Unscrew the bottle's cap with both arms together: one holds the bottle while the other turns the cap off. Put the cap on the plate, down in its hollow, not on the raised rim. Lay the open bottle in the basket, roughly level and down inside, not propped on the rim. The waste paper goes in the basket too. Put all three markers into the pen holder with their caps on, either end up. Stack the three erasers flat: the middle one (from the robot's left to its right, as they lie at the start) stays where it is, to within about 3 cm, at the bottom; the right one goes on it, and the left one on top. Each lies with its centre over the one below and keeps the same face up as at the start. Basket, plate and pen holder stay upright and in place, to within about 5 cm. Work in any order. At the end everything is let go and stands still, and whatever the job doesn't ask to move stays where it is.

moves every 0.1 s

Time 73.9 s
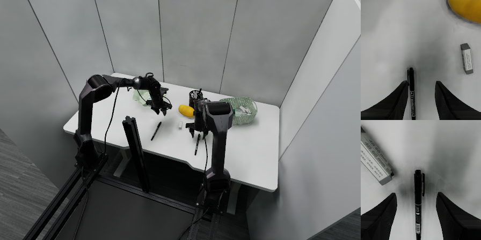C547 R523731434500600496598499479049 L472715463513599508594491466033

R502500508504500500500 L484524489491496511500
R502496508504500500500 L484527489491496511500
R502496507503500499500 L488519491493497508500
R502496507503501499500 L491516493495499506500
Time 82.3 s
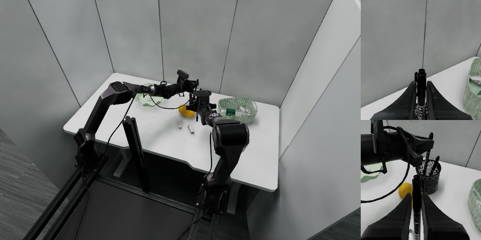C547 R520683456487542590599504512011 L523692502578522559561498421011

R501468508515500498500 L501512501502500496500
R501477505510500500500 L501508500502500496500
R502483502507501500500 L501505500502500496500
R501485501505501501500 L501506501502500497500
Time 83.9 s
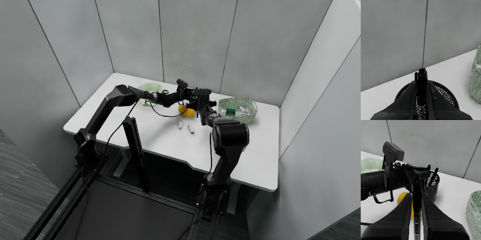C547 R520679457487535593599502513011 L522705501578521559561497421011

R501485502505500501500 L502492500
R501486502504500500500 L501492500
R502485502504501501500 L502492500
R501486502505501501500 L502492500
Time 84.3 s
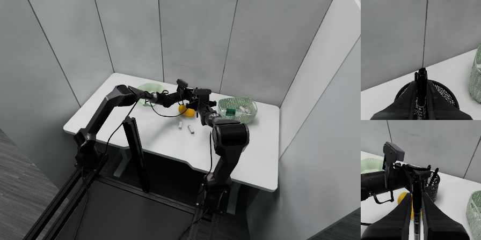C547 R520679457487535593599502513011 L522705501578521559561497421011

R501486502505501501500 L502491500
R502485502505501500500 L502492500
R502486502504501500500 L502492501
R502486501504500500500 L502491500
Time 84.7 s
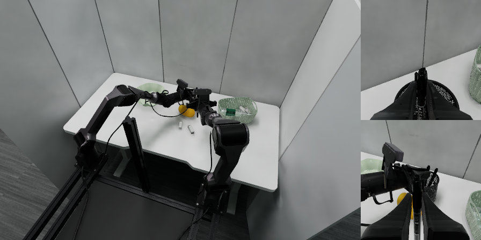C547 R520679458488535593599502512011 L522705501578521559561497421011

R501486501504500501500 L502491500502500498500
R501486501504500501500 L502491501502500497500
R501486501504500501500 L502491500502500497500
R501486502504501500500 L502491500502500497500
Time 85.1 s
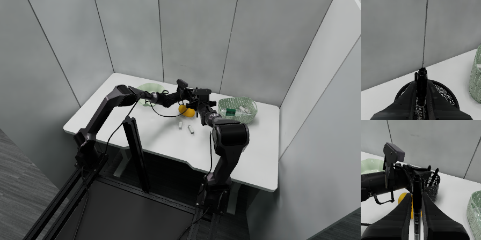C547 R520679457487535593599503513011 L522705501578521559561497421011

R501486502504501500500 L502491500
R501486501504500500500 L502492500
R502486501504500500500 L502492500
R502486502504501501500 L502493500
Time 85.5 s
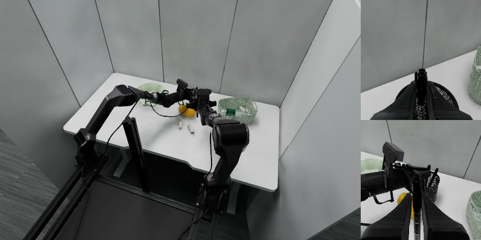C547 R520679458487535593599502513011 L522705501578520560561497421011

R501486501504501501500 L501494500
R501486501504501501500 L502494500
R502486502504501500500 L502494500
R502486502504500500500 L501494500
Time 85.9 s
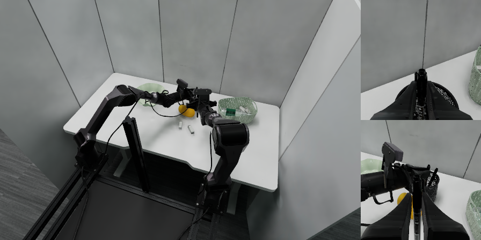C547 R520679458488535593599503512011 L522705501578520560561497421011

R501486501504500500500 L501494500
R501486501504500501500 L501494500
R501486501504500501500 L501494500
R501486501504500500500 L502494500
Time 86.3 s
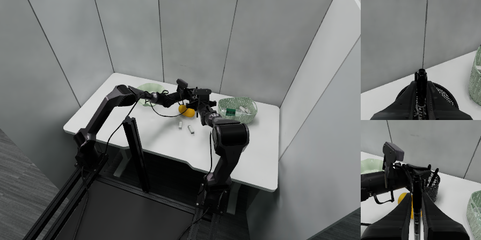C547 R520679458487535593599503513011 L522704502578519560561497421011

R501486502504501500500 L501495500
R501486502504501500500 L501496500
R502486501504501500500 L501496500
R502486501504500501500 L501496500
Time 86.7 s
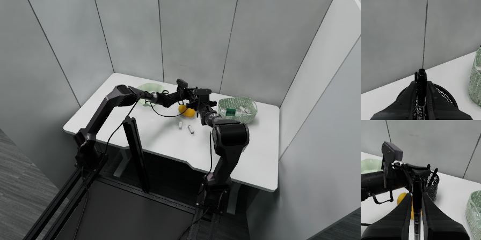C547 R520679458487535593599502512011 L523704502578519560561497421011

R501486502504500500500 L501496500
R501486501504500501500 L501497500
R501486501504500500500 L501497500
R501486502504501500500 L501497500
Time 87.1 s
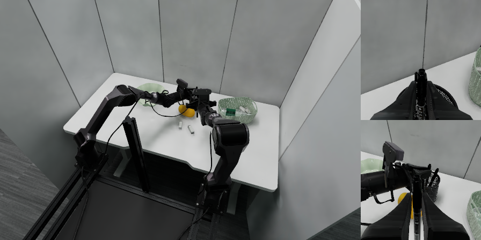C547 R520679458487535593599502513011 L523704502578519560561497421011

R501486502504501500500 L501497500
R502486501504501500500 L501497500
R502486501504500501500 L501498500
R501486502504500501500 L501498500
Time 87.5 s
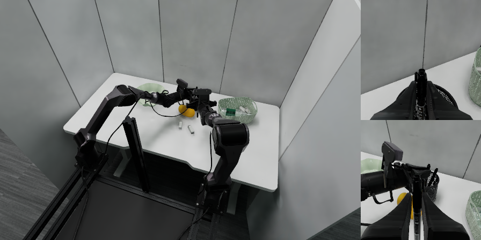C547 R520679458488535593599502513011 L523704502578519560561497421011

R501486501504500501500 L501498500
R501486501504500500500 L501498500
R501486502504501500500 L501498500
R501486502504501500500 L501498500
